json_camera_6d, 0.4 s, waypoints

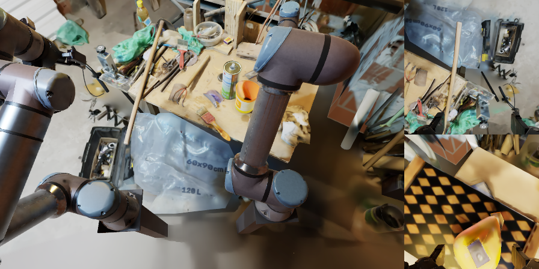R 421 -360 1170, 25 41 87, 10 89 -45, 87. L -418 -214 728, -1 0 100, -100 6 -1, 88. Camera 962, -2 -46 -89
{"right": {"position": [0.421, -0.360, 1.170], "rotation": [0.963, -0.199, -0.184, 0.098, 0.888, -0.449], "gripper": 0.087}, "left": {"position": [-0.418, -0.214, 0.728], "rotation": [0.057, 0.998, 0.002, -0.998, 0.057, -0.013], "gripper": 0.088}}

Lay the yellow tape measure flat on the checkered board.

{"right": {"position": [0.390, -0.382, 1.189], "rotation": [0.936, 0.203, -0.289, -0.302, 0.882, -0.361], "gripper": 0.088}, "left": {"position": [-0.418, -0.214, 0.728], "rotation": [0.057, 0.998, 0.002, -0.998, 0.057, -0.013], "gripper": 0.088}}
